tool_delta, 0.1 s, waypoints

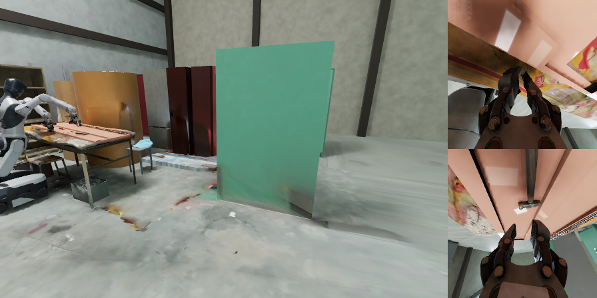R -2068 521 3010, 32 95 -3, 38 -10 92, 31. L -2543 617 3092, 8 99 11, 100 -8 5, 4. Camera 657, 0 28 96, 100 0 0

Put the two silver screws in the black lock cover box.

R500500500500500499501 L502502481500500500496
